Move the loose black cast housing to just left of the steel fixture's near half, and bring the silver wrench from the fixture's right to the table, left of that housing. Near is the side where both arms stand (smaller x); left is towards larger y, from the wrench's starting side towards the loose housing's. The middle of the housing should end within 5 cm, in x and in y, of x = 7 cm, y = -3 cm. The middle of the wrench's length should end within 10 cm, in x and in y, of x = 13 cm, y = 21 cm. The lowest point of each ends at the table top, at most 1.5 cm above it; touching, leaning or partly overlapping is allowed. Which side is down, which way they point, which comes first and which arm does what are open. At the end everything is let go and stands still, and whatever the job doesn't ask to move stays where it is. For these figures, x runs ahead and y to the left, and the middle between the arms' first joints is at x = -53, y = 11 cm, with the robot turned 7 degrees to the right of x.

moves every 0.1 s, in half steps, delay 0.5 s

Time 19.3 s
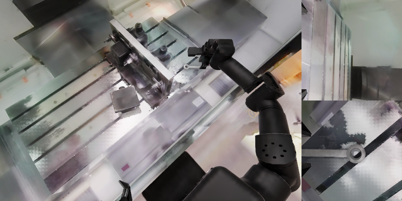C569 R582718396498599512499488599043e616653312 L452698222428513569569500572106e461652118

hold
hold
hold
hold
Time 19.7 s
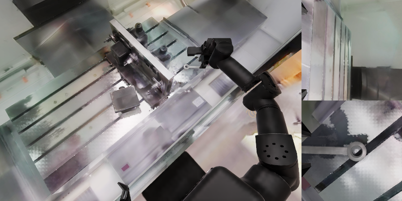C569 R582718398499599512498488599043e613653313 L451698220428514569569500572106e460650118

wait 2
R502506501501502498495
R502510501501502498495
R500512500
R502510501
R502510501498500499494
R499512502498502499495
R499510502
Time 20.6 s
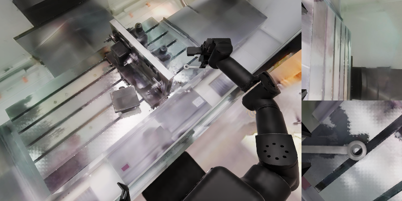C569 R582719398500599513498487599039e612653313 L451698220428513568569500572106e460650118

R499508502
R502508501
R499510502
R500510500
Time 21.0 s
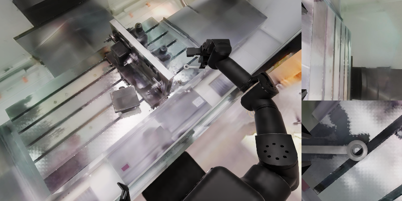C569 R582721398500599512499488599034e611654313 L451698220428513568569500572106e460650118

R500506500
R500508500
R500512500
R500512500
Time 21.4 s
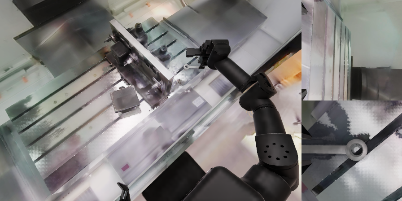C569 R582723398500599512499488599034e610654313 L451698220428513568569500572106e460650118

R500512500
R500512500
R498512499
R500512500
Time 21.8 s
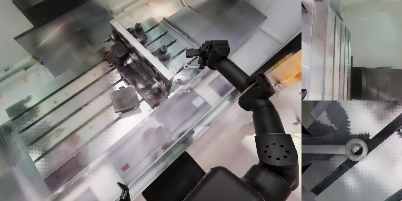C569 R582725399500599512499488599034e609655313 L451698220428513568569500572106e460650118

R501512498
R501512498
R498512499
R500500500
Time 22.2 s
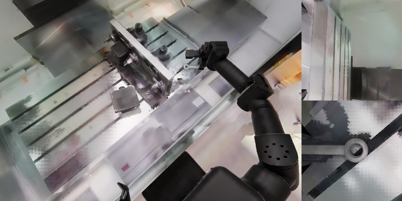C569 R582727399500599512499488599034e608655313 L451698220428513568569500572106e460650118

R500500500
hold
hold
R500500500
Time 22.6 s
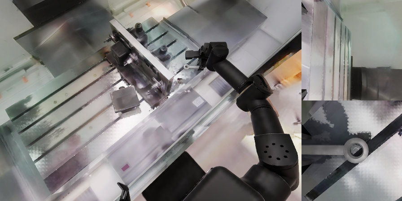C569 R582728399500599512499488599034e608655313 L451698220428513568569500572106e460650118

R500498500
R500498500500500500466
R500498500500500500466
R500498500500500500479
R500500500500500500486
R500500500502500501486
R500498500502500501486
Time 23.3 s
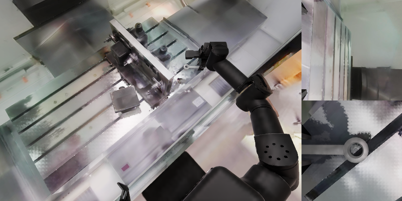C569 R582728399500599512499488599022e607655313 L451698220428513568569500572106e460650118

R500476500
R502454501
R501434506
R500428507
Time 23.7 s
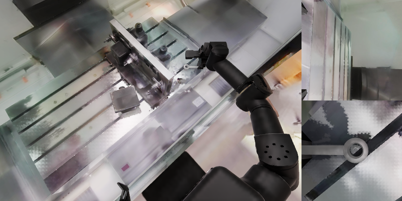C569 R582728399500599512499488599015e608655313 L451698220428513568569500572106e460650118

R498454506
R498480506
R500494503
R500496503
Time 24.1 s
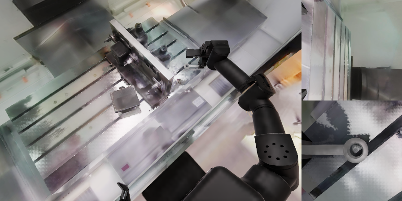C569 R582719398501599511499489599015e610654313 L451698220428513568569500572106e460650118

R500496503
R500496503
R500496503
R500496503
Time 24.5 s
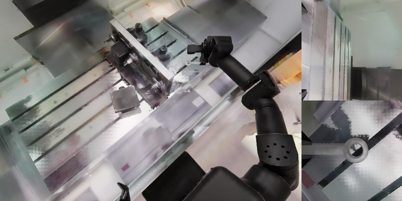C569 R582715399500599512499488599015e614652313 L451698220428513568569500572106e460650118

R500496503
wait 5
R492494473504494501490
R486486446510488500490
R483490430512482501490
R486494426512482501490
R487492425510482500490
R492498448506488499490
R491498450506488499490
R482492439509486501490
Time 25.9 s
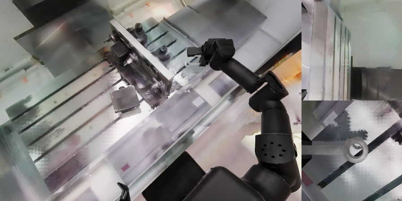C569 R579712391497598519493481598015e623651310 L451698220428513568569500572106e460650118

R477490428510482502490
R489498449507488500490
R487500449506488499490
R476496440508486503490
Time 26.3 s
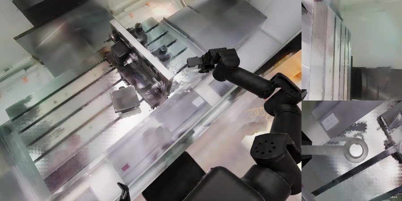C569 R577710380495597526484474595015e634648305 L451698220428513568569500572106e460650118

R467494428509484504490
R483500451504490501490
R478502451504488501490
R470496445508486503490
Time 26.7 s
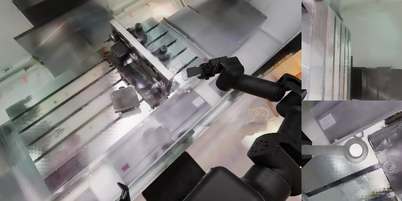C569 R572708370490594532476467591015e641643302 L451698220428513568569500572106e460650118

R462496429507484505490
R476500454505490503490
R472502456505490503490
R462500449507488505490
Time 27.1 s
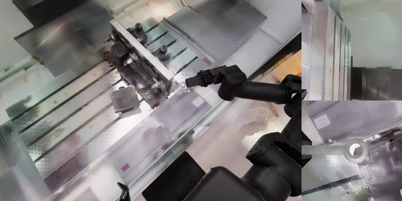C569 R567706360485592537469460586015e644640300 L451698220428513568569500572106e460650118

R451500434505484506490
R467500457504490505490
R464500458504490505490
R456498452507488507490
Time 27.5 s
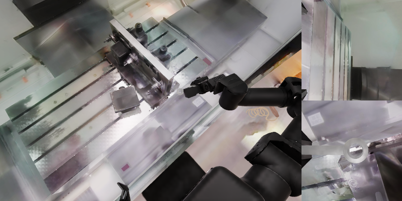C569 R561704350479589541463454581015e645640299 L451698220428513568569500572106e460650118

R447500436506484509490
R467500457504490505490
R465502456502490504490
R455498449505488506490
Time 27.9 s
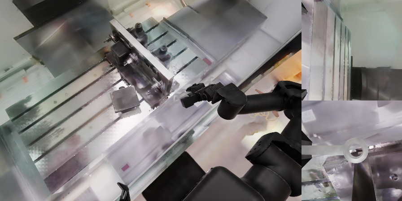C569 R553704341473586544459449575015e644643299 L451698220428513568569500572106e460650118

R445500435504484508490
R465502456504488505490
R465502456504488505490e483538493
R455498449507488507490e474550489
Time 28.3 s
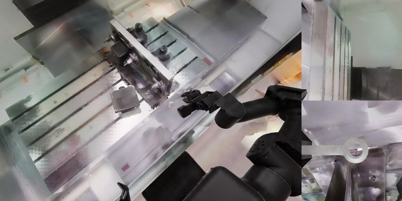C569 R545703333466582545455443569015e641649300 L451698220428513568569500572106e460650118

R451506434503486507490
R468506455500490503490
R465502459504490505490
R456500452507488507490
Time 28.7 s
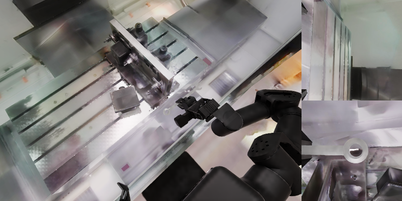C569 R537702324458578547452437561015e636656300 L451698220428513568569500572106e460650118

R449504437505484506490e467556477
R467504457502490504490e482542477
R468508458500490503490
R456500455507488505490
